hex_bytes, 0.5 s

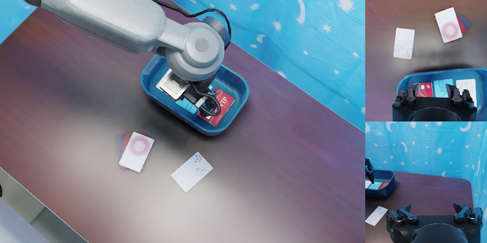R 178 864 20, 33 59 74, 91 0 -41, 89. L 22 990 363, 0 100 0, -76 0 66, 59. Camera 1092, 0 95 31, 100 0 0

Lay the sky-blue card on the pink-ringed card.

80080080080080080000062997D8AD8067FD75C572
